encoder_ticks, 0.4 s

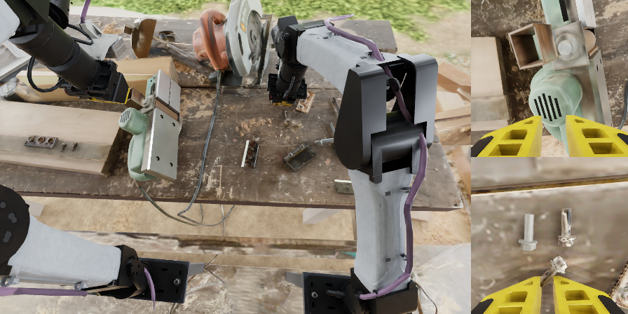R joints 17 139 117 -58 1 19, 486 -80 18, 16 4 -99, -2 -100 -4, 8. L joints 12 98 94 -76 5 16, 339 289 193, 19 -5 -98, -7 -100 4, 17. Camera 52 3 556, 42 7 -91, 8 -100 -4
2246,3633,3376,1390,2057,2261,8,2185,3158,3115,1182,2105,2226,17

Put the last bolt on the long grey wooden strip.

2244,3631,3366,1392,2055,2258,23,1968,3186,3148,1219,2044,1952,25
